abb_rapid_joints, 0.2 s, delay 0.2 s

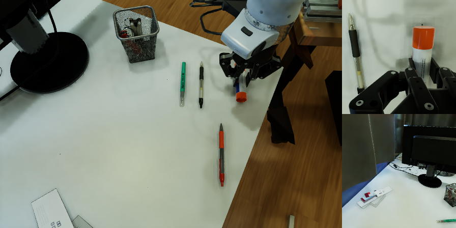R joints 43 35 13 -130 -30 165 -8, 440 -253 24, 0 -1 -100, 0 100 -1, 26. Camera 811 -398 544, -46 -4 -89, -8 100 0
MoveAbsJ [43.0,35.1,12.6,-130.4,-29.6,164.8,-7.9], vmax, fine, tool0;
g_MoveTo 25.7;

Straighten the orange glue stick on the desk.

MoveAbsJ [42.9,35.5,12.5,-130.1,-29.5,164.8,-8.5], vmax, fine, tool0;
g_MoveTo 0.3;
